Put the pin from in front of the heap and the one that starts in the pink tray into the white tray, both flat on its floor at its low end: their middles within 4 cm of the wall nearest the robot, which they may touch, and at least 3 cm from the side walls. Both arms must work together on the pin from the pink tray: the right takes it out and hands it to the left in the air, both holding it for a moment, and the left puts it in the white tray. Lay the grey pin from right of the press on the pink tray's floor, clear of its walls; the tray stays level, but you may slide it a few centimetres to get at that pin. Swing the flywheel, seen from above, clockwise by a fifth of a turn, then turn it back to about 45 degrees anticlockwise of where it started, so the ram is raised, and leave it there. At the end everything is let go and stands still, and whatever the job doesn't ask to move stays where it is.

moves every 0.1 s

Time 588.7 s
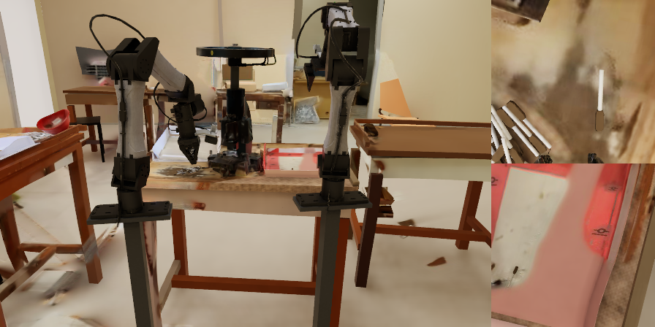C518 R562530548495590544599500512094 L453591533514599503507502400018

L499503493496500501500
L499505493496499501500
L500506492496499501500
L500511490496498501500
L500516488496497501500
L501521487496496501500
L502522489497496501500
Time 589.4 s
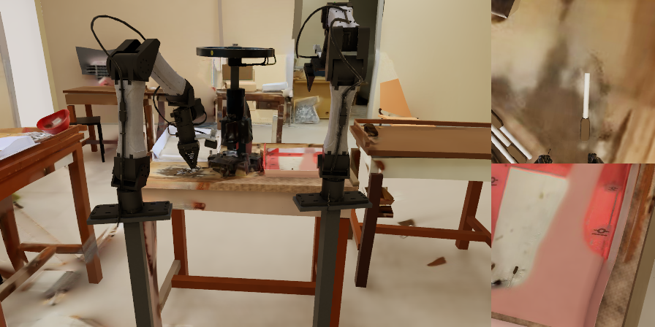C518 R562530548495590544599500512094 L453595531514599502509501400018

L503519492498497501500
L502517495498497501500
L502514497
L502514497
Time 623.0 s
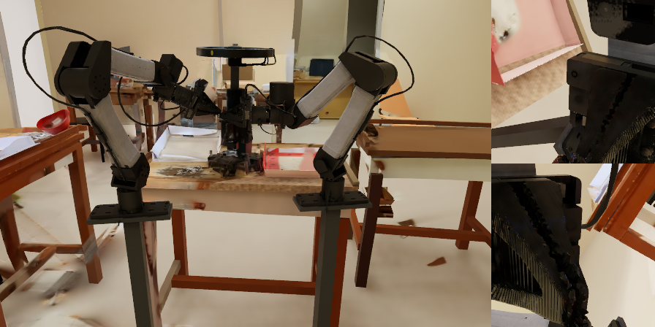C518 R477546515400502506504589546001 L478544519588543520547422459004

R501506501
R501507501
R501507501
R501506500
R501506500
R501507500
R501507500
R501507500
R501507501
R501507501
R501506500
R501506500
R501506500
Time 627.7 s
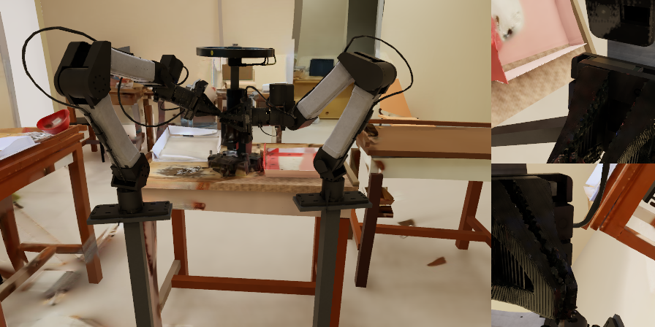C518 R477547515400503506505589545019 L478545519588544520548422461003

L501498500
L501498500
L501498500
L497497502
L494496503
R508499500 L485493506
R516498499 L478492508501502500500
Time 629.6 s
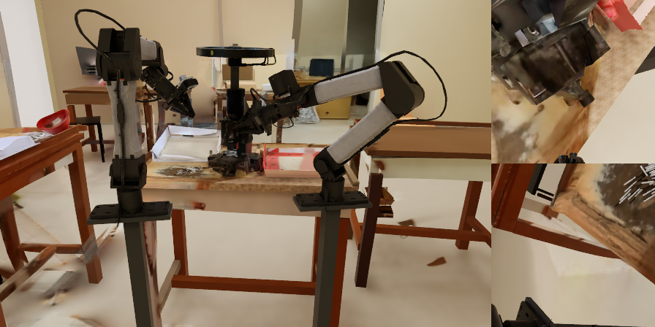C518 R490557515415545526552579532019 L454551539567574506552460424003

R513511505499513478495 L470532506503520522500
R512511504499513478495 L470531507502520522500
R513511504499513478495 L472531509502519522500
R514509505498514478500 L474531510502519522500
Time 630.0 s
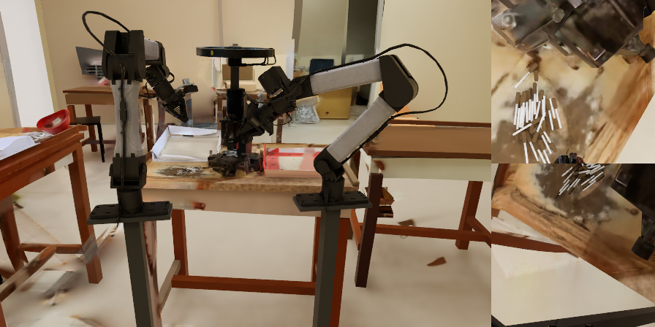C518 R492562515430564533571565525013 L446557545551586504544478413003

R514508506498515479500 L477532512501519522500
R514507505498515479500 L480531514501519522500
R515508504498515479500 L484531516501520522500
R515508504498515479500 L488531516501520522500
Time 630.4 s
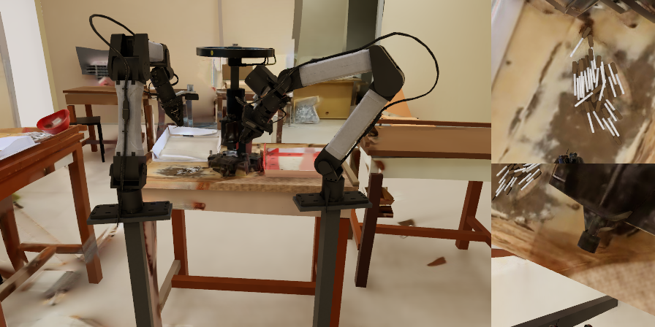C518 R494566516450578538586548515013 L441562553533594505533493406003

R516508504498515479500 L491531520502520523500
R516507503498515479500 L492531523503519523500
R517507502499515479495 L493531528504519522500
R517507502499514479495 L493530530504518522500
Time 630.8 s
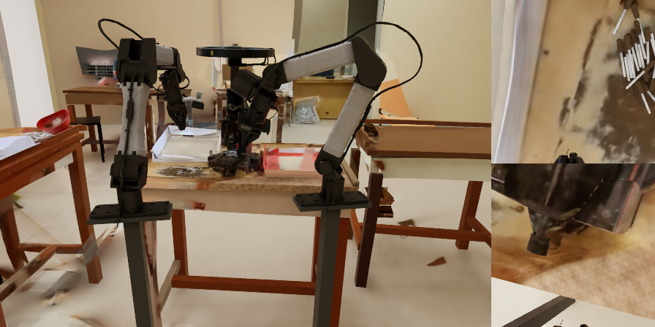C518 R496570517469586540595532504010 L441567559518598507518504402003

R519507502499514478500 L495528533503515519500
R519506502499514478500 L497526534501513517500
R519508503499513480500 L500523535499509512500
R519509504499512482500 L502522533497506509500
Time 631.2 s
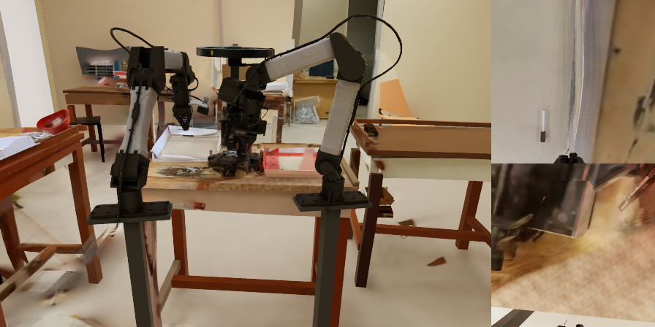C518 R498575518493591540599511492007 L442570575505599515505515401003

R518505503500509486500 L501521517494504507500
R515505506500506490500 L501522508491503506500
R513504508501504493500 L502522502489503506500
R512506510501503494500 L503522504490503505500
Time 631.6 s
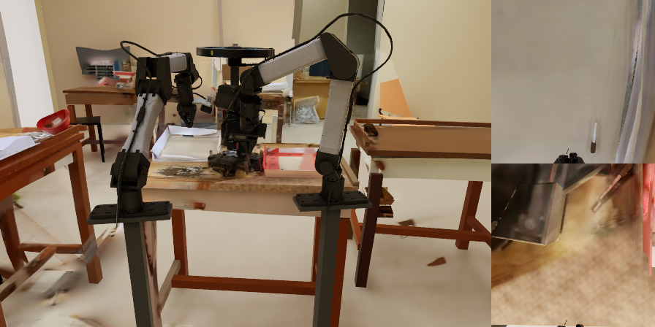C518 R501578520501592539599504487007 L444570584504598519504519402003

R511507509501503494500 L501526498488503505500
R510509509501502495495 L499528491487502505500
R509510507501500495495 L498529487488502505500
R510510507501500495500 L497529485488502505500
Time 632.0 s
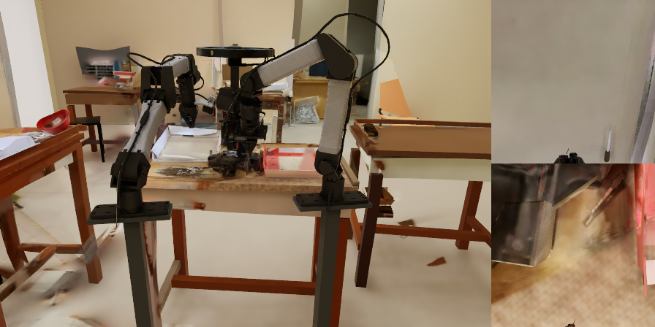C518 R502580522503592539599504484000 L445571587504598518504518402003

R508509507501499495500 L498529487489502505500
R508509507500500495500 L498525490491502504500
R508509506500500495500 L499525490491502504500
R508508505500500496500 L499526490491502504500
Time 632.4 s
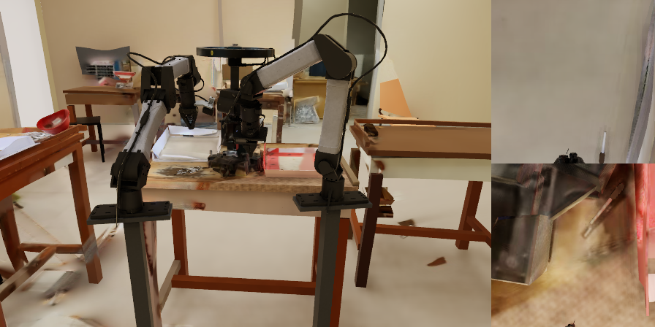C518 R502582524503592540599503484000 L444572586503599517504516401003

R508506502500499496500 L498526490491502504500
R507504501500499496500 L498526490491502504500
R507503500500499496500 L499524491492502504500
R507503500500500496500 L499523492492502504500
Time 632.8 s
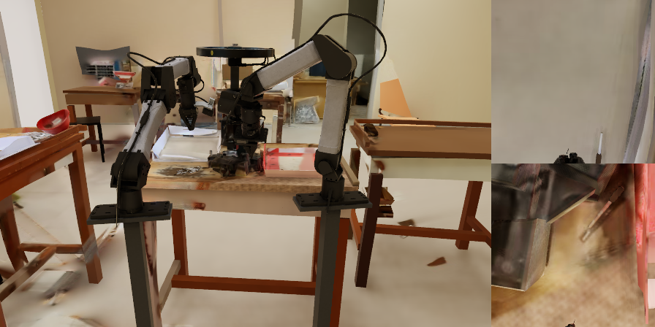C518 R502583524503592540599503485000 L444573586503599515504515401003

R508503499500500496500 L499522492492502504500
R508502499500500496500 L499522492493502504500
R508502499500500495500 L499522492493502504500
R508502499500500496500 L499523492492502504500
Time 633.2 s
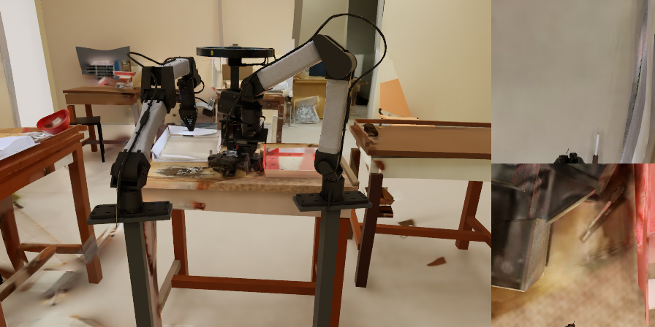C518 R502583524503592540599503485000 L444574585503599514504514401003

R507502499500500496500 L499520493493502504500
R507502500500500496500 L499519494494502503500
R508501499500500496500 L499520493493502504500
R508502499500500496500 L499520493493502504500
R508502499500500496500 L499520493493502504500
R508502499500500496500 L499521493493502504500
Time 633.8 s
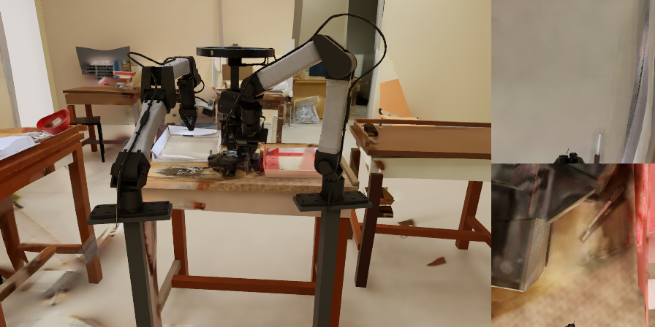C518 R502583524503592540599503485000 L444573585503599515504515401003

R508501499500500496500 L499521493493502504500
R507501499500500496500 L499519493493502503500
R506501500500500496500 L498517493494502503500
R506501500500500496500 L498517493494502503500
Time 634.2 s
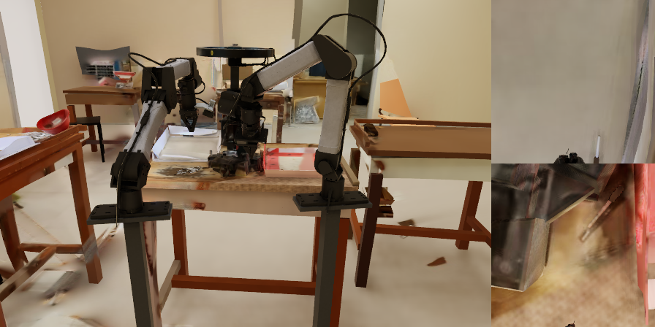C518 R503583524504592540599503485000 L445574585502599514503514401003

R506501500500500496500 L498516493494502503500
R506501500500500496500 L498516493494502503500
R506501500500500496500 L498516493494501503500
R506501500500500496500 L498516493494501502500
R506500500500500497500 L498516493494501502500
R505500499 L498517493494501502500
R505500499 L498517493494501503500
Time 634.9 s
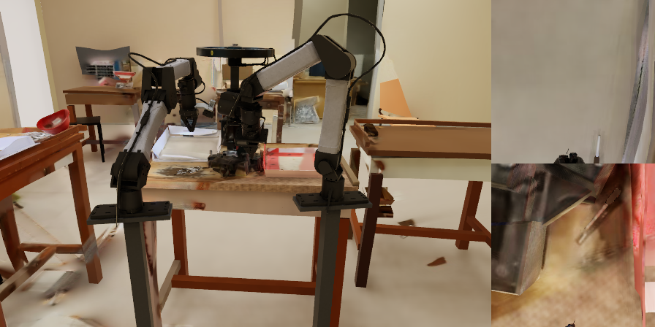C518 R503583525505591540599502485000 L444574585502599514503514401003

R504500499 L498516493494501503500
R504500499 L498516493494501503500
R504500499 L498516493494501502500
R504500499 L498516493494501502500
R504500499 L498516493494501502500
R504500499 L498516493494501503500
R503500499 L498516493494501503500
R502500499 L498515493494501502500
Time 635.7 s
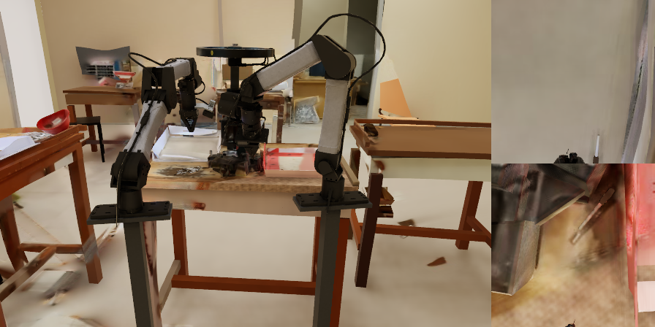C518 R504584525506592540599500485000 L444575585502599514503514401003

L499515493494501502500
L499515493494501502500
L499515493494501502500
L499515493494501502500
L499514493495501502500
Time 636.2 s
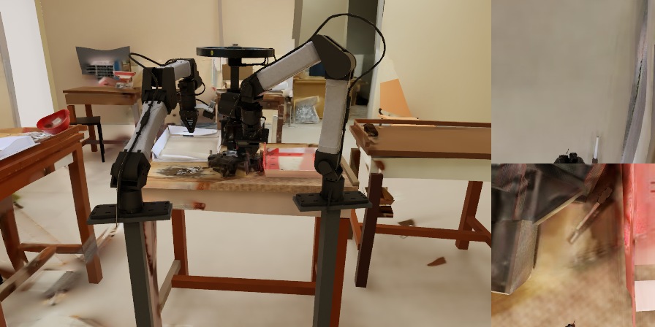C518 R504584525506592540599500485000 L444576585502599513503513401003

L499512494495501502500
L499508495496501502500
L499503498
L499500498
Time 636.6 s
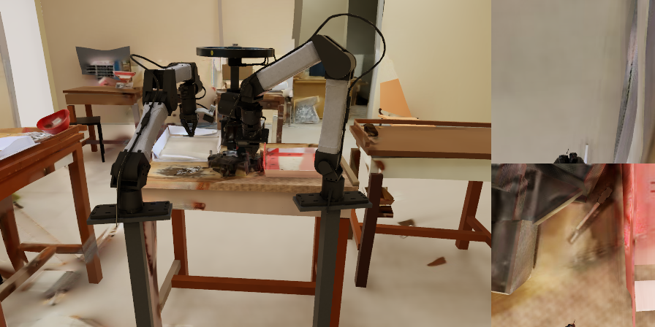C518 R504584525506592540599500485000 L444579584500600509502509400003

L499498498
L500497498
L500497498
R500501501 L500499498
R500503502 L500500499
R501508504 L499510498497501500500
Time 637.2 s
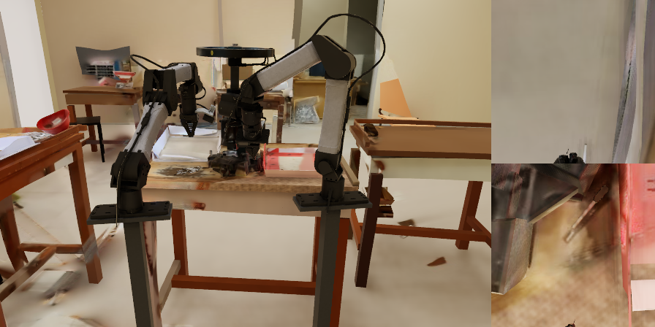C518 R505584524507592539599499485000 L444579584500600509502509400003

R500512507 L500519498494501500500
R498518510 L499530498493501500500
R495521513 L499536497494501500500
R494524514 L499532497496501500500
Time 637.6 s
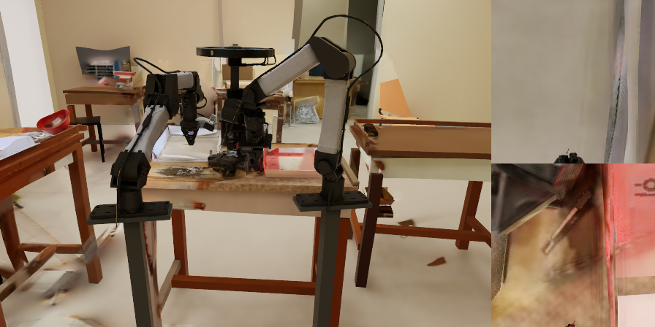C518 R508589526509592539599497484000 L444590581498600499501499400003

R493525515501499503500 L500525503
R493522514501498503500 L501511511506500498500
R493518512501498504500 L501506511507500498500
R496512508501498504500 L501498512508500498500
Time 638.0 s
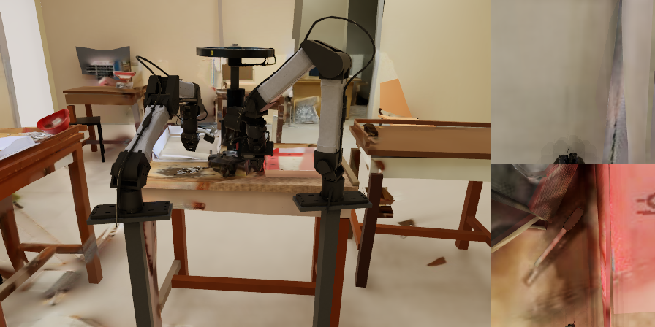C518 R510596529510591539599496484000 L444599580498600496501496400003

R499507506501498504500 L501493511507500498500
R502503504501499504500 L501492511507500498500
R503500503501499504500 L500492510506500498500
R503497502501499505500 L500492509506500498508
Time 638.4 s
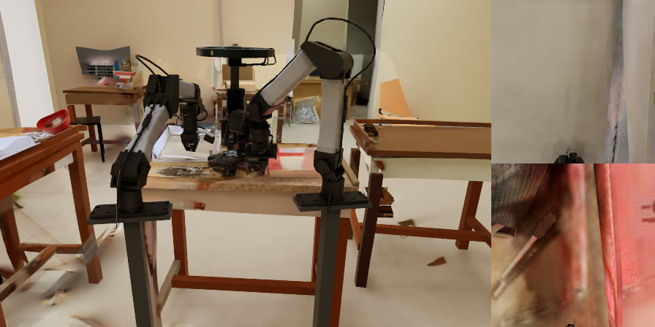C518 R513598529511591539599495484000 L444599580498600496501496400003

R503496502501499505500 L500492509506500498500
R500497502501499505500 L500492509506500498500
R499498502500499505500 L500492509506500498514
R499498502500499505500 L500492509506500498505
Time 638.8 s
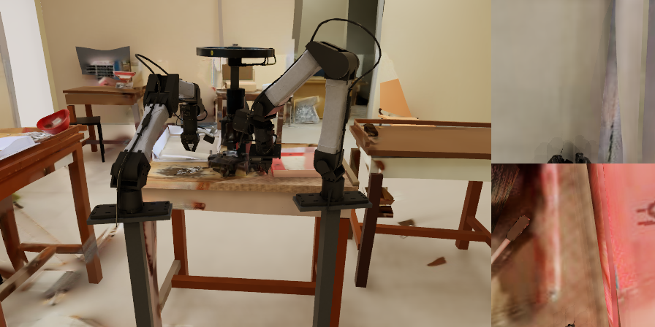C518 R516598529511591539599495484000 L444599580498600496501496400008

R499497502500499505500 L501492510506500498500
R499497501500499505500 L501493509505500498500
R499497501500498505500 L502493507504500498500
R497498501500499505500 L501493507504500498500
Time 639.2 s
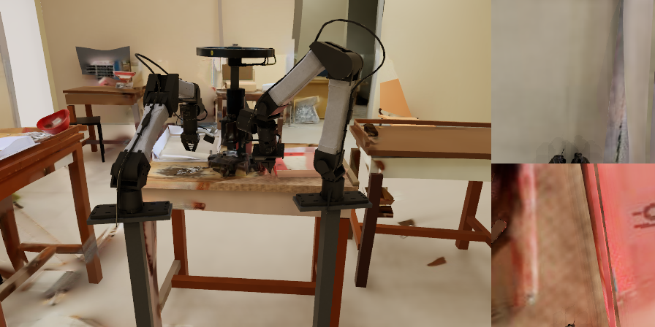C518 R518597529511591539599495484000 L444599581498600498501498400007

R496498501500499505500 L502493507504500498500
R494499501500499505500 L501493507504500498500
R493499501500499505500 L501493507504500498500
R492498502500499505500 L501493507504500498500
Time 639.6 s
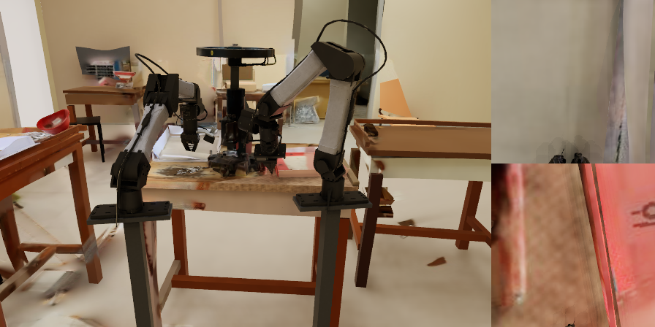C518 R520598529511591539599495484000 L444599581498600498501498400007

R491498502500499506500 L502493507504500498500
R491498502500499506500 L502493507504500498500
R491498502501499506500 L502493507504500498500
R491497502501499505500 L502493507504500498500
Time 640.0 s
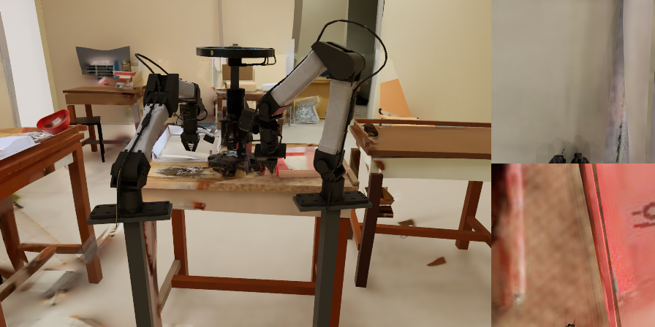C518 R520598529511591539599495484000 L444599581498600498501498400007

R491497502501499505500 L502493507504500498500
R491497502500499505500 L502493507504500498500
R491497502500499505500 L502493505503500498500
R491497502500499505500 L502493501
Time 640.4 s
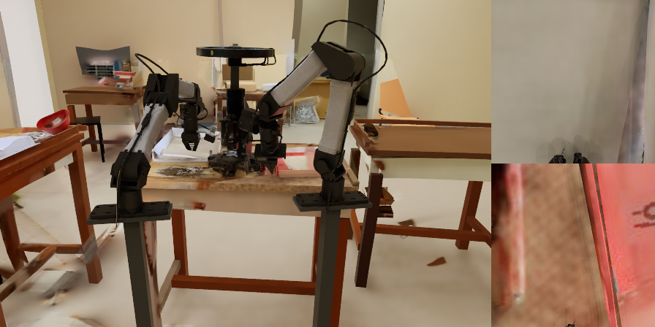C518 R520598529511591539599495484000 L444599583499600502500502400007

R491497502501499505500 L501494497
R491497502501499505500 L500494495
R491498502501499505500 L500494493
R492498502500499504500 L500494493
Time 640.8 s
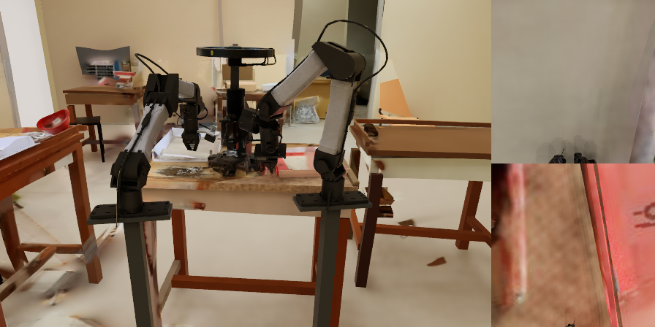C518 R520597529510591539599496484000 L445599584500600504500504400007

R493498501500499504500 L500494493
R493498501500500504500 L500494493
R493498502500500504500 L499494493
R492498502500500504500 L500494493
R492498502501500504500 L499494493
R492498502501500504500 L500494493
R492498502501500504500 L500494493
R492498502501500504500 L499494493
R492495500500499504500 L500494493
R492492499500499504500 L500494493
R491483495500500503500 L500492493
R490474492 L500491493
R489463487 L500488493
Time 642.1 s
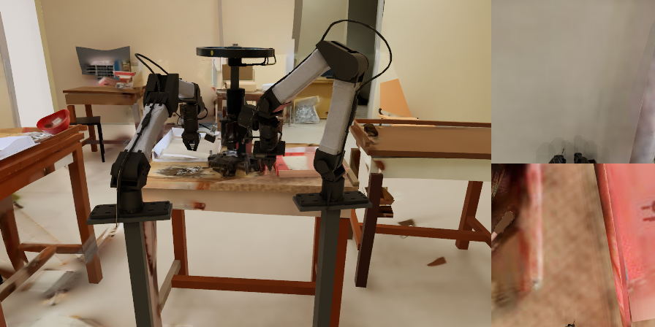C518 R517593528507591540599499486000 L445599585500600504500504400007

R491457484 L500486494
R507460488 L499482494
R524467494498504499500 L499481492496500500500
R539477502496505498500 L498484488495500501500
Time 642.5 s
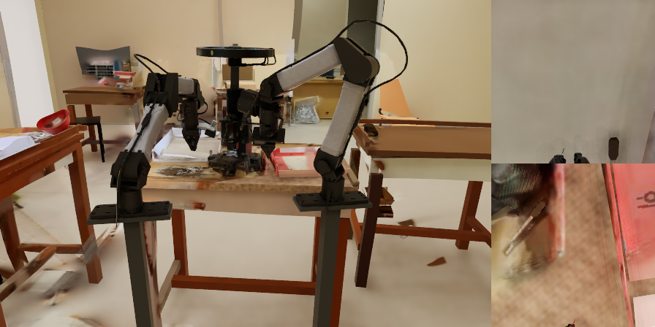C518 R518582526504591541599503484000 L445593587501600509500509400007

R545484509496504497500 L497489485493500501500
R543489510495501497500 L496493483492500501500
R541493509494498498500 L496490484493500501500
R540495508493497498500 L495490483494500501500
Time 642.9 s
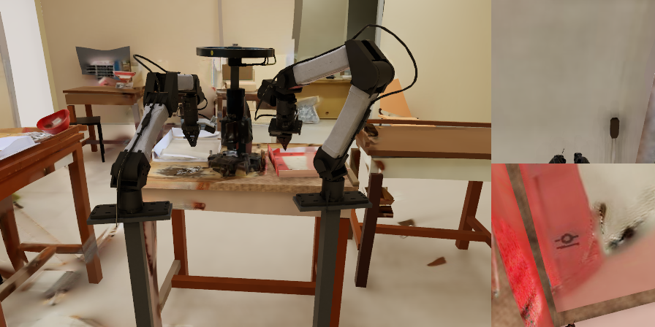C518 R533577531507592539597503475000 L445590587501600509500509400007

R539497507493496498500 L494489482494499501500
R537498506493495498500 L493486482495499501500
R536497507494494499500 L492481481496499501500
R535495509494494500500 L491477481497499501500
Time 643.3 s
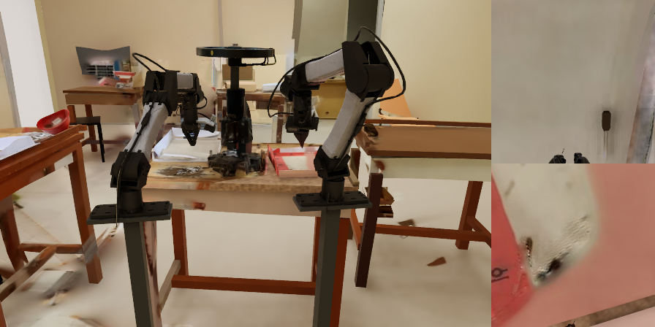C518 R546576535510593535596500471000 L445589586501600509500509400007

R534493511495494501500 L491477482
R532490513496494502500 L490479484498499501500
R530488517497494503500 L489483483497499501500
R530488519497494503500 L489485483497499502500
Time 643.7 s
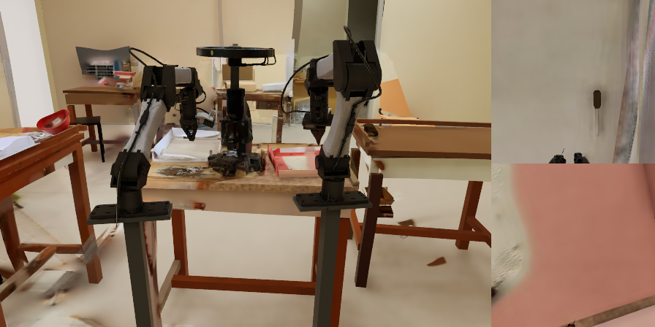C518 R562575539512595530595499468000 L444583584501599511499511401007

R529490519497494503500 L489485486497499501500
R526490518498494502500 L490486488
R517492514499494502500 L490489488497499501500
R513492513499494502500 L491489488497498502500
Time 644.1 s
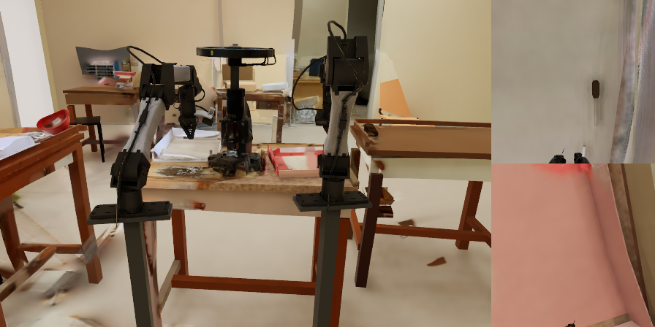C518 R572573542511595528595498468000 L444581584501599512499512401007

R511493512499495503500 L491488488497498502500
R512493513499496503500 L491488487497498501500
R510493511499497503500 L491489487497498502500
R507494510500497503500 L491490487497498502500
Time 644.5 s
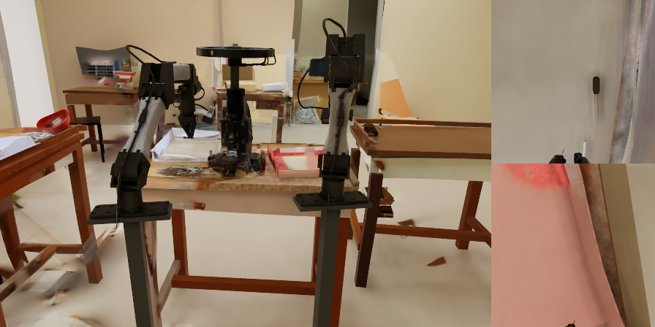C518 R577572544511596526595498469000 L443580584501599513499513401007

R505494510500497503500 L491491488497498502500
R502495508500497502500 L491493488496498502500
R502495508500498502500 L491494488496498502500
R503495508500498502500 L491493488496498502500
